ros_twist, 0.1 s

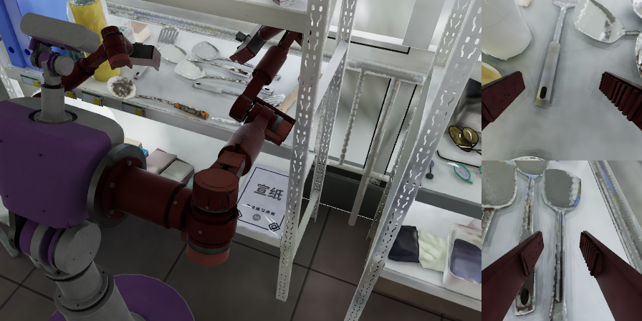R 870 -75 54, 24 67 -70, 97 -12 21, 44. L 680 194 46, 62 17 -77, 27 -96 -1, 88. Base. Head 0 46. Camera -346 -618 867, 64 28 -71, 40 -92 0

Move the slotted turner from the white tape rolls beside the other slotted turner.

right_twist: {linear: {x: 0.000, y: 0.000, z: 0.000}, angular: {x: 0.00, y: 0.00, z: 0.00}}
right_gripper: {position: 0.044}
left_twist: {linear: {x: 0.007, y: 0.005, z: -0.019}, angular: {x: -0.03, y: 0.01, z: 0.04}}
left_gripper: {position: 0.088}
cmd_vel: {linear: {x: 0.000, y: 0.000}, angular: {z: 0.00}}
head: {pan: 0.00, tilt: 0.00}
